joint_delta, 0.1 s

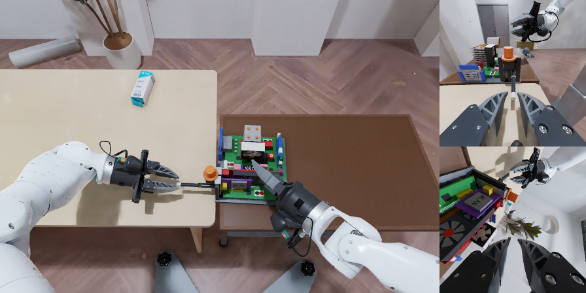R joints -62 -28 17 -121 -68 19 0, 408 -17 183, 70 69 -15, -22 42 88, 21. L joints 26 -38 19 -51 -77 -39 -75, 409 212 69, 0 -93 -36, -100 0 -1, 25. Camera 85 64 814, 51 3 -86, 5 -100 0

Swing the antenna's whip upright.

R500500500500500500500501 L505490502502504498511501
